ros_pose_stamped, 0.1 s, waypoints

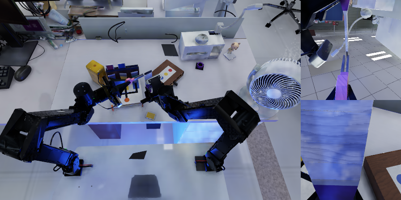R 351 -35 101, 81 45 -38, 48 -88 -1, 32. L 313 63 202, 48 -88 0, 87 48 -9, 10. Camera -121 -16 832, 48 -2 -88, -3 -100 1
right_pose: {position: {x: 0.3506, y: -0.0348, z: 0.1012}, orientation: {x: -0.806, y: -0.203, z: -0.537, w: 0.144}}
right_gripper: {position: 0.0321}
left_pose: {position: {x: 0.3132, y: 0.0626, z: 0.2017}, orientation: {x: 0.329, y: 0.624, z: -0.388, w: 0.593}}
left_gripper: {position: 0.0098}

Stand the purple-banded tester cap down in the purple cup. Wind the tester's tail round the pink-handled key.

right_pose: {position: {x: 0.3512, y: -0.0345, z: 0.1013}, orientation: {x: -0.805, y: -0.205, z: -0.538, w: 0.142}}
right_gripper: {position: 0.0255}
left_pose: {position: {x: 0.3162, y: 0.0596, z: 0.2036}, orientation: {x: 0.328, y: 0.624, z: -0.387, w: 0.595}}
left_gripper: {position: 0.0000}
